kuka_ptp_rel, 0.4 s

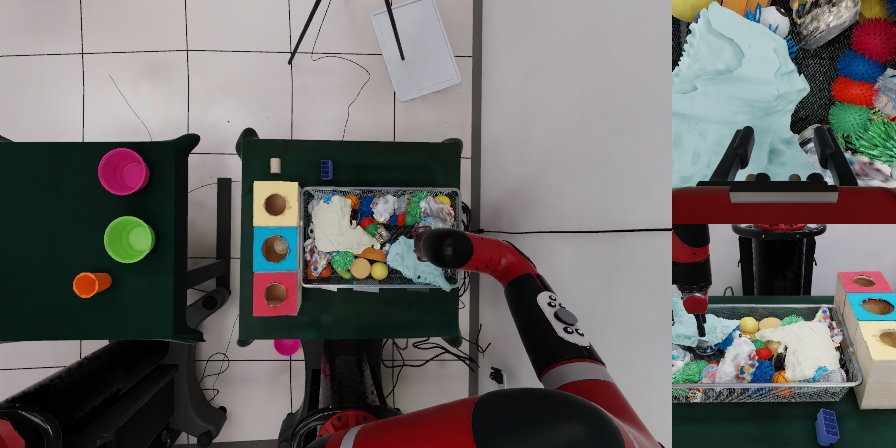R joints -47 -34 20 95 -29 36 -9, 573 -213 106, 0 1 -100, 99 12 0, 45. Camera 628 50 1036, 1 -2 -100, -2 -100 2

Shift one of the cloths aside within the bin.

PTP_REL {A1 0.23, A2 1.88, A3 -0.42, A4 -1.03, A5 -0.69, A6 -0.85, A7 0.30}
GRIP(46.2)
